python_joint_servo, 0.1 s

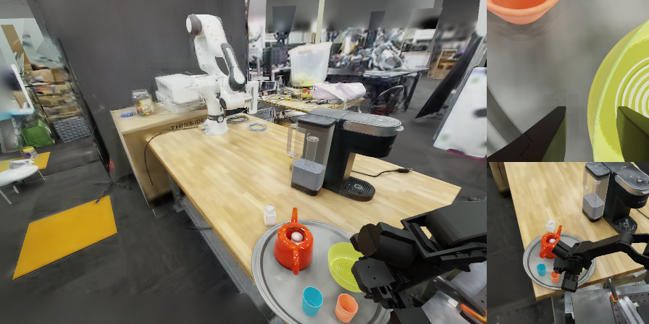R joints 53 115 66 -26 8 -19, 260 303 38, 27 12 -95, 92 -34 22, 24. Camera 154 648 528, 79 -36 -50, -43 -90 -4
arm.servo_j([0.925, 1.999, 1.147, -0.452, 0.146, -0.336])
arm.gripper.move(0.024)

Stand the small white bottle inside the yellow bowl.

arm.servo_j([0.927, 1.986, 1.152, -0.470, 0.146, -0.334])
